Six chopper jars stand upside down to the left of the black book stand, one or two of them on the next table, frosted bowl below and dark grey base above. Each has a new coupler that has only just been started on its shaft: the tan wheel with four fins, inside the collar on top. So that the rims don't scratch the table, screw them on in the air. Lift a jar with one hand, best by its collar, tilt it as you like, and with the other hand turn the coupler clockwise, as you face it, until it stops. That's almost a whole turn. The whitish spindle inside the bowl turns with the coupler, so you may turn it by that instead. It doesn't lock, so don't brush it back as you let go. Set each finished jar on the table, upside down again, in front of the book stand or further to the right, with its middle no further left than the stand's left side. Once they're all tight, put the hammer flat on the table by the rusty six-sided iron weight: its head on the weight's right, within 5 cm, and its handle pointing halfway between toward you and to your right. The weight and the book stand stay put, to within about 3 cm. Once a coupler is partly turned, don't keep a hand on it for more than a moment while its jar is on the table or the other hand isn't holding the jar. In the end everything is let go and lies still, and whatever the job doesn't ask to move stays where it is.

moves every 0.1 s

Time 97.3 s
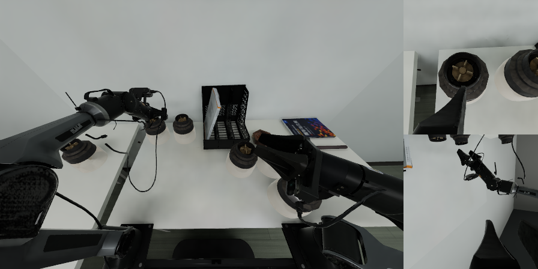C547 R525550291416501554447487416035 L437586365501575566600500498099

L447506530504489501500
L464506522503493501500
L481505513501497501500
L492505507
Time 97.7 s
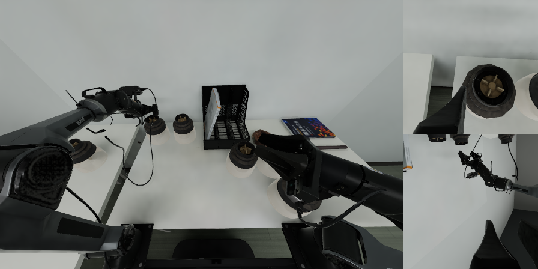C547 R525550291416501554447487416035 L426587372496573569600499507099

L496505503
L496505502
L496506502
L496506501
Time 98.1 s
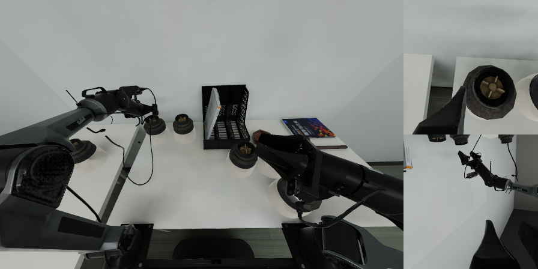C547 R525550291416501554447487416035 L426587372496573569600499507099

L497505501
L498503501
L499502500
hold
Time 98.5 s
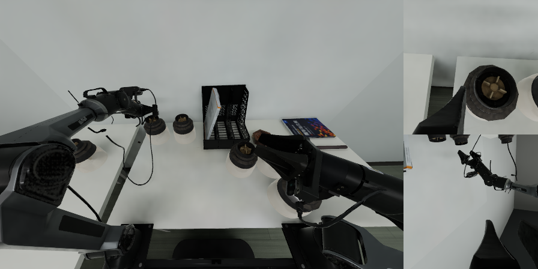C547 R525550291416501554447487416035 L425588373496573568600499507099

hold
hold
hold
hold
L500510504
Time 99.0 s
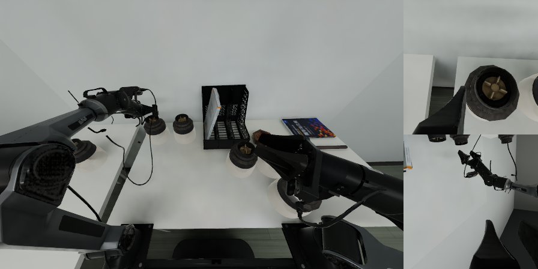C547 R525550291416501554447487416035 L425588373496573568600500507099

L500519508
L500533513
L500543517
L500537515500500500491
